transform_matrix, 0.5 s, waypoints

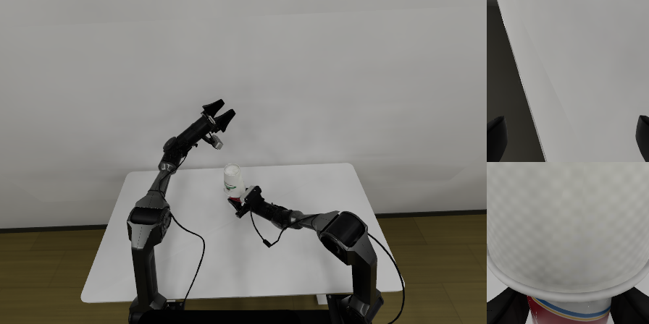R 392 59 151, 61 75 -27, 78 -63 0, 57. L 550 74 465, 45 -80 39, 89 38 -24, 98. Camera -62 19 923, 63 0 -78, -3 -100 -3
right matrix: 0.173 0.777 0.606 0.392 0.210 -0.630 0.748 0.059 0.962 -0.002 -0.272 0.151; gripper: 0.057
left matrix: -0.048 0.891 0.451 0.550 -0.454 0.383 -0.804 0.074 -0.890 -0.243 0.387 0.465; gripper: 0.098

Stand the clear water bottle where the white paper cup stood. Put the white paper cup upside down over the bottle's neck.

right matrix: 0.167 0.786 0.596 0.374 0.202 -0.619 0.759 0.115 0.965 -0.007 -0.262 0.110; gripper: 0.053
left matrix: -0.050 0.892 0.449 0.551 -0.457 0.379 -0.805 0.074 -0.888 -0.246 0.389 0.464; gripper: 0.099
